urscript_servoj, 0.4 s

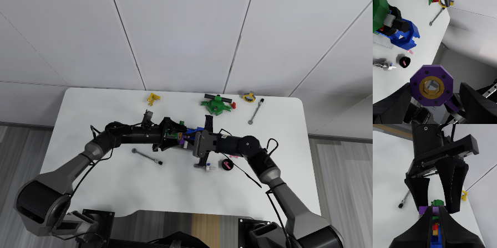R joints 24 83 -56 66 42 -114, 296 -34 260, 29 80 -52, 93 -11 36, 8. L joints -22 96 -58 -85 50 7, 311 -4 231, 17 -89 -42, 38 -33 87, 70. Camera 58 -45 958, 38 3 -92, 5 -100 -1
servoj([0.4196, 1.4460, -0.9820, 1.1564, 0.7307, -1.9958]) # right
rq_move(235) # right
servoj([-0.3789, 1.6751, -1.0084, -1.4896, 0.8756, 0.1241]) # left
rq_move(77) # left

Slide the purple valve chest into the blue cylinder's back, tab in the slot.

servoj([0.4194, 1.4444, -0.9864, 1.1565, 0.7310, -1.9942]) # right
rq_move(255) # right
servoj([-0.3286, 1.6373, -0.9835, -1.4469, 0.9200, 0.1009]) # left
rq_move(75) # left
